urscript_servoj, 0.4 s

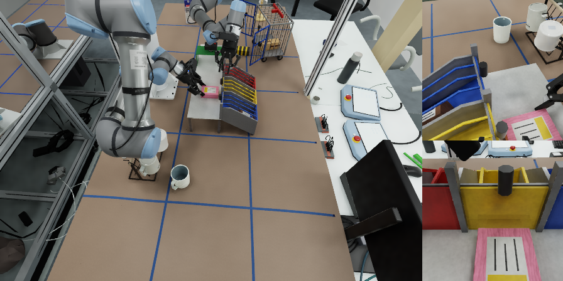R joints 2 -83 129 -92 46 90, 331 -212 168, 71 -1 -71, -1 -100 0, 71. L joints -36 -153 -74 -126 -135 16, 438 -182 280, -17 -62 -77, -96 27 0, 45. Camera 436 -1135 1007, -4 57 -82, 100 7 0
servoj([0.0269, -1.4463, 2.2550, -1.6052, 0.7993, 1.5684]) # right
rq_move(49) # right
servoj([-0.6325, -2.6662, -1.2903, -2.2037, -2.3541, 0.2863]) # left
rq_move(124) # left

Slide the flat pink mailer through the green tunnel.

servoj([0.0246, -1.4418, 2.2587, -1.6237, 0.7981, 1.5708]) # right
rq_move(1) # right
servoj([-0.6069, -2.6879, -1.2342, -2.2418, -2.3286, 0.2818]) # left
rq_move(123) # left
